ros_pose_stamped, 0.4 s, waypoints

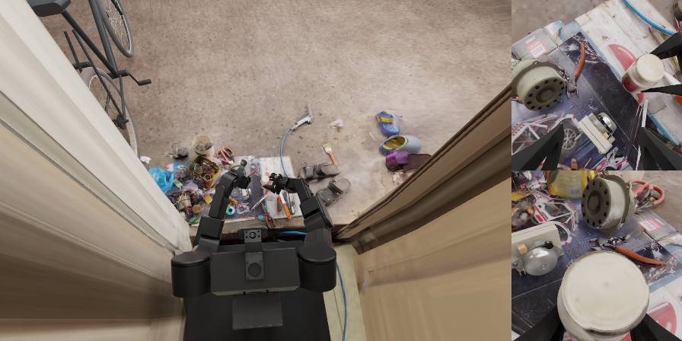R 549 -93 70, 37 81 -44, 92 -39 5, 49. L 524 28 182, 46 -41 -79, -58 -81 9, 64. Camera -134 7 1438, 49 -3 -87, -5 -100 0
right_pose: {position: {x: 0.5485, y: -0.0932, z: 0.0700}, orientation: {x: -0.702, y: -0.480, z: -0.452, w: 0.271}}
right_gripper: {position: 0.0489}
left_pose: {position: {x: 0.5245, y: 0.0280, z: 0.1820}, orientation: {x: 0.905, y: -0.273, z: 0.295, w: 0.139}}
left_gripper: {position: 0.0643}

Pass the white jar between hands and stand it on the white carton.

right_pose: {position: {x: 0.5769, y: -0.0915, z: 0.0658}, orientation: {x: -0.761, y: -0.369, z: -0.488, w: 0.216}}
right_gripper: {position: 0.0379}
left_pose: {position: {x: 0.5326, y: 0.0694, z: 0.1719}, orientation: {x: 0.950, y: -0.147, z: 0.262, w: 0.086}}
left_gripper: {position: 0.0230}
